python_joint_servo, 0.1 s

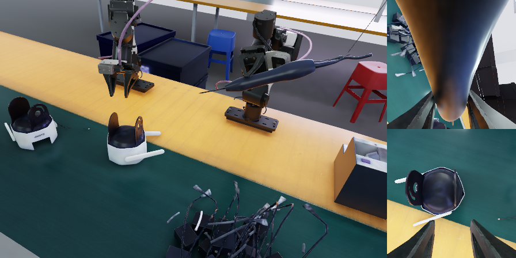R joints 36 86 69 -42 7 16, 316 -77 179, 48 18 -86, 31 -95 -3, 40. L joints -9 19 32 -27 -15 -75, 229 288 284, 97 11 -23, 25 -29 92, 35. Camera 881 421 580, -75 -32 -58, -44 90 7
right.servo_j([0.627, 1.505, 1.196, -0.737, 0.131, 0.281])
right.gripper.move(0.040)
left.servo_j([-0.149, 0.325, 0.555, -0.469, -0.255, -1.310])
left.gripper.move(0.035)

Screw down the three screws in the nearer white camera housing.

right.servo_j([0.631, 1.490, 1.177, -0.699, 0.180, 0.273])
left.servo_j([-0.136, 0.309, 0.542, -0.497, -0.274, -1.293])
left.gripper.move(0.000)
